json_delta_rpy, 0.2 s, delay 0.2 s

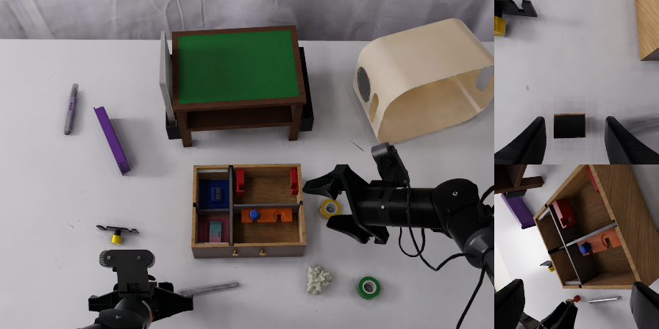R 331 -111 157, 27 73 -62, -39 -51 -77, 79. L 216 177 47, 51 -1 -86, 1 -100 2, 43. Camera -9 8 972, 45 1 -89, 2 -100 0

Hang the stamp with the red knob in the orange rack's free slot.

{"left": {"position": {"x": 1.0, "y": -0.3, "z": -1.7}, "rotation": {"roll": 0.1, "pitch": 0.0, "yaw": 0.1}, "grip": 0.44}}
